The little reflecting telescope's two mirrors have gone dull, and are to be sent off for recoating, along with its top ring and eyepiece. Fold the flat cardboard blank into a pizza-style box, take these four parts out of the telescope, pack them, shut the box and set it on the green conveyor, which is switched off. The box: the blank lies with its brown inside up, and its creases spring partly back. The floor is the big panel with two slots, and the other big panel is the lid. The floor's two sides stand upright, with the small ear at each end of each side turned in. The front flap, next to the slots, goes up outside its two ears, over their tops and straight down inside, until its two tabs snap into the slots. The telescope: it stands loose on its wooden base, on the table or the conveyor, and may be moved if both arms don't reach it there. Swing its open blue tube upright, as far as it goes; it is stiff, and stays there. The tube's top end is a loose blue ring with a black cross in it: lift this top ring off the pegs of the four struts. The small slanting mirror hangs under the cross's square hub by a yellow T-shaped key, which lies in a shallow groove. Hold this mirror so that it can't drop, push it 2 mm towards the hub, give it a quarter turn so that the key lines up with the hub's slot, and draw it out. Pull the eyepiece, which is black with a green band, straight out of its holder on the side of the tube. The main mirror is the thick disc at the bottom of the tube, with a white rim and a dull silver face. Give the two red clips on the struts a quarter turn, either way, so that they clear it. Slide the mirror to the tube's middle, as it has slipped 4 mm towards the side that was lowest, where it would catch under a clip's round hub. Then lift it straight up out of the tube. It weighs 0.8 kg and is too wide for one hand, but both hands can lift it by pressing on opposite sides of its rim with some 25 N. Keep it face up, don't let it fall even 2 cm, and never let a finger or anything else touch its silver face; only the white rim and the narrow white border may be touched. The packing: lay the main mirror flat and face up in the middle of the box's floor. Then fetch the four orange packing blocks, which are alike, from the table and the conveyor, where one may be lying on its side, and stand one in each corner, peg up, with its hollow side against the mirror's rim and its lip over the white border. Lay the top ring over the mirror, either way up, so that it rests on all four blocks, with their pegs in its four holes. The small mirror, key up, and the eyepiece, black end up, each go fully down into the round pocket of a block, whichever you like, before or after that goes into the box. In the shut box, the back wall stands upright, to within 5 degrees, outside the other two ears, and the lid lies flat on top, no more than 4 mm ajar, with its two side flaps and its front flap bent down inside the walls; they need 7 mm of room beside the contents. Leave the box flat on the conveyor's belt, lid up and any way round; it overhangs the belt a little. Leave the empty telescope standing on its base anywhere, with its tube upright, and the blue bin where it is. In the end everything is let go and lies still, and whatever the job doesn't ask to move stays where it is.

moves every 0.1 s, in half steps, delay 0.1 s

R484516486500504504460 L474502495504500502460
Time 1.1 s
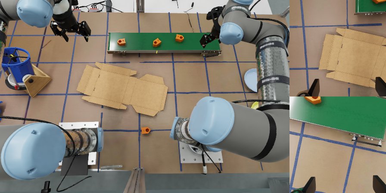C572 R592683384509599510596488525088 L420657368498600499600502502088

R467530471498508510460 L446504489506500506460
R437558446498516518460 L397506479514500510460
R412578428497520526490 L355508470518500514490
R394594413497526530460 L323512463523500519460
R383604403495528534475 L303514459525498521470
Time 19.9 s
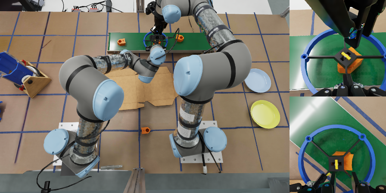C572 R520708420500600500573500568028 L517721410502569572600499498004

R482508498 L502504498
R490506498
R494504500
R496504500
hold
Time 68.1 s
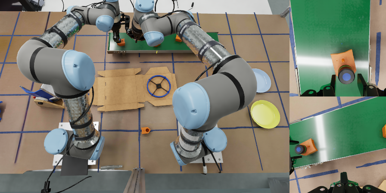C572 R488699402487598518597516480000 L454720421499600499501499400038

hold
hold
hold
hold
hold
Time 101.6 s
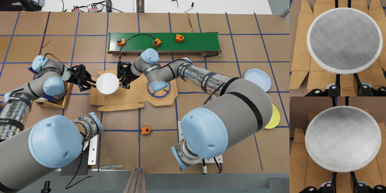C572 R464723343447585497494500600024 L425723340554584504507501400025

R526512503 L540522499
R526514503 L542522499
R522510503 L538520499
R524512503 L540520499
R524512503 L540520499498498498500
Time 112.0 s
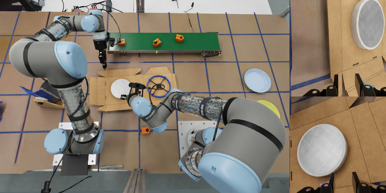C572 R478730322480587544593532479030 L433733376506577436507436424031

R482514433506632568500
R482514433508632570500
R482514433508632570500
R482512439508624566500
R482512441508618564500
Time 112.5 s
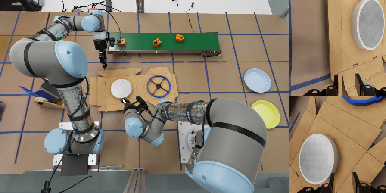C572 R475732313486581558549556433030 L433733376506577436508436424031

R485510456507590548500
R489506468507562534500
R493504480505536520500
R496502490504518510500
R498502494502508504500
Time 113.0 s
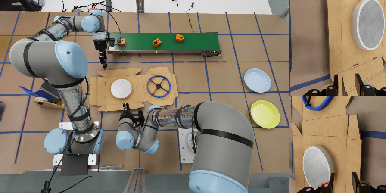C572 R474733308493576564509564424030 L433733376506577436508436424031

hold
hold
hold
hold
hold
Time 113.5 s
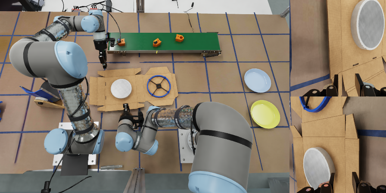C572 R474733308494576564507565424030 L433733376507577436508436424031

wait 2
R498522502 L500522500
R496544502 L498544498
R494566502 L498566498
R494580502 L498582494
R496566502 L498566494
R498548502 L500548496
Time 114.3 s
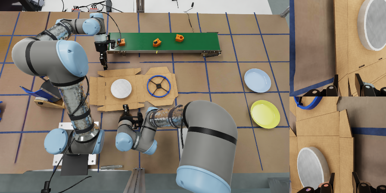C572 R473742308494576564508565424030 L433741376507577436508436423031

R500528512 L500530486
R499516522 L503518478
R499506530 L503510470
R499498532 L503504466
R497486534492500500500 L503488468
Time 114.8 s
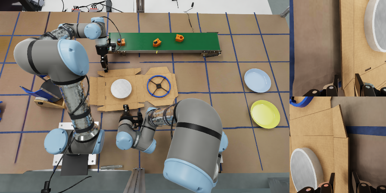C572 R472744310494576564508565424030 L433744374507577436508436424031

R497476536484500500500 L505478468
R497474534470500497500 L503472468
R497474532460500497500 L503470464
R497482526452500497500 L487476468
R497490520446500497500 L473484471
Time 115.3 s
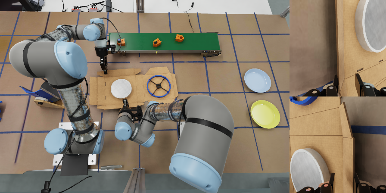C572 R472742315495584554509554416030 L433741369506577436508436424031

R500494516444500496500 L453492477
R500498512442500496500 L437496480
R500498510442500494500 L430498482
R500498510442502494500 L428500482
R500498510442502494500 L447494479
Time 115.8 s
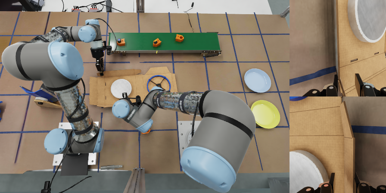C572 R472742317498597524511524403030 L424740365507577436508436424031

R500498510444502494500 L463488477
R500496508458502497500 L487482472
R500496506472500499500 L505476468
R500498504484500500500 L519474469
R500500502492500500500 L529474471
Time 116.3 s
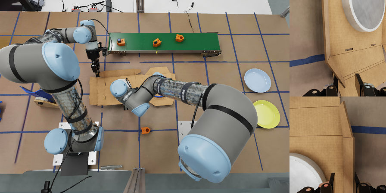C572 R472742318500600504511504401030 L422738362506577436508436424031

L527480477
L518488484
L512492490
L506496494
L504498496
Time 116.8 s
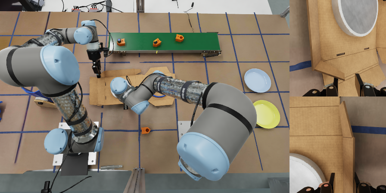C572 R472742318500600502511502401030 L425735360506577436508436424031

L502500496
hold
hold
hold
hold
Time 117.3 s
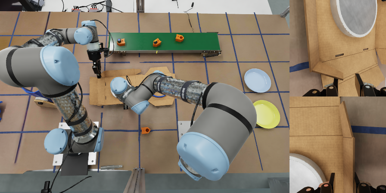C572 R472742318500600502511502401030 L425735359507577436508436424031

hold
hold
R502500498500500500470 L490480508500500500470
R500500498500500500470 L482462516500500500470
R500498500500500500470 L476450515500502500470
L472444513502504498490
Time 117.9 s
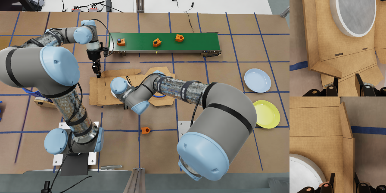C572 R472742318500600502510502401013 L424733360507577436508436424019

R500498500500500500487 L478450495508514496482
L485458478514520492500
L494466440528540487500
L503474404539556481500
L512482366549572477500
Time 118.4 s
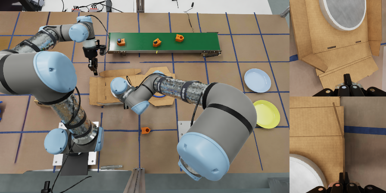C572 R472742318500600502510502401004 L422726356503581442496442419001

L516488340555580475500
L521502323553578477500
L523514313549572479500
L523524311543564481500
L525532311538558483500
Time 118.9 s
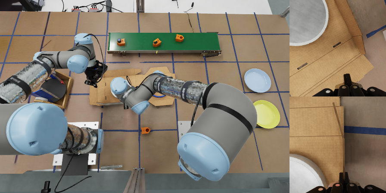C572 R472742318500600502510502401004 L425725331496594466458468415001

L520534340530546485500
L518532368524536489500
L513542408516524492500
L508548438512516494500
L505566464506510496500
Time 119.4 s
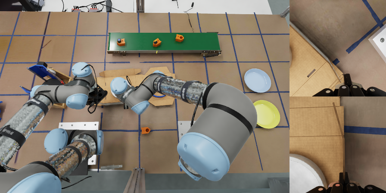C572 R472742318500600502510502401004 L427730311496598481440482422001

L503580480504506498500
L500570504
L497556522
L495534544
L494520562
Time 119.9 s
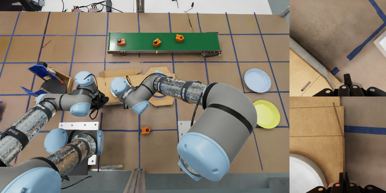C572 R472742318500600503510502401004 L427740311497598483437484424001

L492510574
L492504582
L492502582
L492502582
L494500562
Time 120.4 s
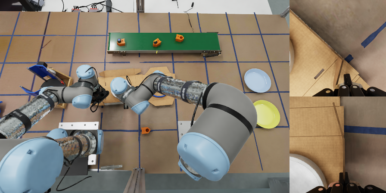C572 R472742318500600502510502401004 L427741322497598483437484424001

L495500542
L497500524
L498500514
L498500508
L498500504
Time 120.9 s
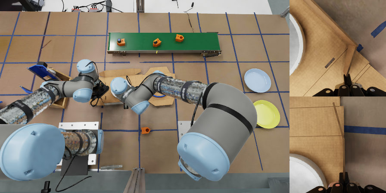C572 R472742318500600502510502401004 L426741326497598483437484424001

hold
hold
L496474500500500500540
L494448498500500500540
L492430502498500500540
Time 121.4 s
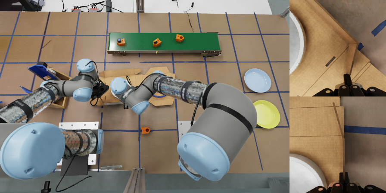C572 R472742318500600502510502401004 L426740327497598482437484424001

L490418506498502498540
L487428524496506494540
L487440540492510492540
L484456580486522482540
L479468613481530475540
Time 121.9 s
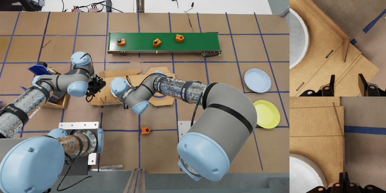C572 R472742318500600502510502401004 L424729332499598479433484427056

L474478651475540467540
L471486677469548461525
L475510689465556453511
L479532695459562449507
L485556674461560449500
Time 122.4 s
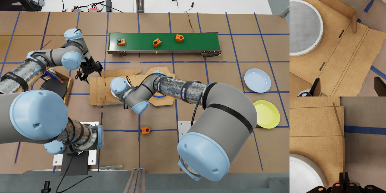C572 R472742318500600502510502401004 L420727355510593464416488446088

L492572650463556453500
L497584608471544463500
L502592574477534473500
L503596540484522484500
L504598516490512492500
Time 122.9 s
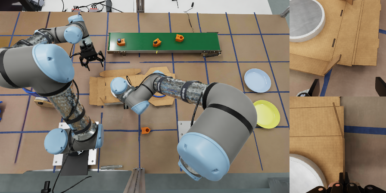C572 R472742318500600502510502401004 L419738374517583446405500470088

L504574504494506496500
L504550498
L502528496
L502514496
L502508496
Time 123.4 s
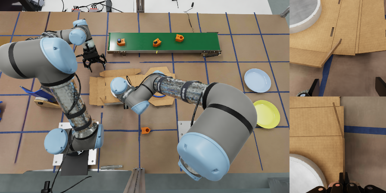C572 R472742318500600502510502401004 L419747375517581444404501472088

L502504496
L502502496
hold
hold
hold
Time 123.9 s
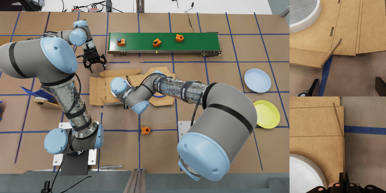C572 R472742318500600502510502401004 L419748374517581444404501472088

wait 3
L502498492490500496500
L507500480478498493500
L509498470472494483500
L511498460469490477500
L509496456469486471500
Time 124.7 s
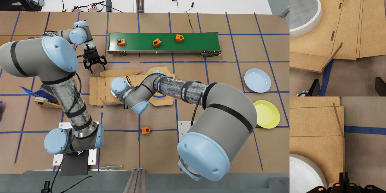C572 R472742318500600502510502401004 L420748371521575438404502471088

L509494454471484469500
L511494456477484475500
L511496458481484481500
L521498469488488488500
L531500477492490492500
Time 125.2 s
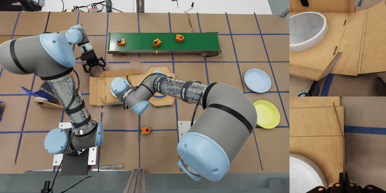C572 R472742318500600502510502401004 L422747364535563431408510462088

L538500489498496496500
L544500495502500500500
L548498501504504502500
L550498503504508502500
L550498503504510502500
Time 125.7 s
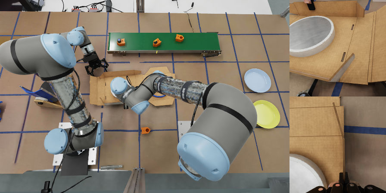C572 R472742318500600502510502401004 L428747363536563431408511462088

L550498503502510502500
L550496503500510506500
L550496501498510508500
L548494499496510516500
L546492499495510520500
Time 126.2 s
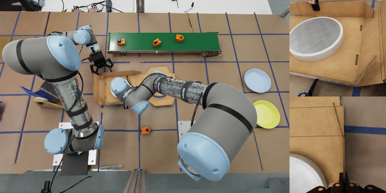C572 R472742318500600502510502401004 L436746364531564429406509467088

L532484499493506528500
L522478501493502534500
L510474500491500540500
L502472500489498544500
L498474498489496548500
